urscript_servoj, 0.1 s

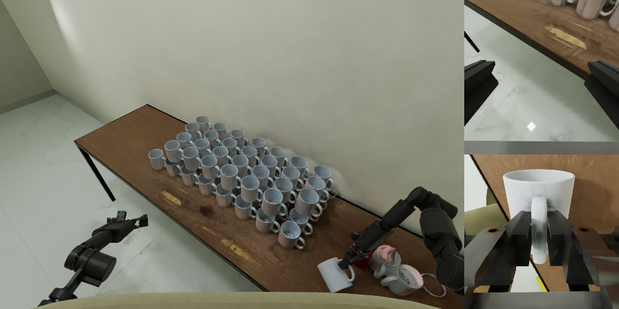R joints -62 73 120 -41 13 102 -57, 433 -407 134, -27 45 -85, 31 -80 -52, 13. L joints -81 -92 103 -94 20 39 -22, 605 402 170, 75 0 -66, 1 -100 1, 77. Torso joints 316. Base. Camera 117 1 972, 73 0 -68, 0 -100 0
servoj([-1.0887, 1.2678, 2.0862, -0.7137, 0.2333, 1.7787, -0.9990]) # right
rq_move(212) # right
servoj([-1.4098, -1.6126, 1.8031, -1.6335, 0.3557, 0.6740, -0.3826]) # left
rq_move(1) # left
set_torso([0.316])
set_base([0.000, 0.000, 0.0000])

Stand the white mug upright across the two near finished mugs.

servoj([-1.1748, 1.2829, 2.1216, -0.8960, 0.3039, 1.8483, -1.0260]) # right
rq_move(255) # right
servoj([-1.4098, -1.6128, 1.8018, -1.6320, 0.3557, 0.6681, -0.3826]) # left
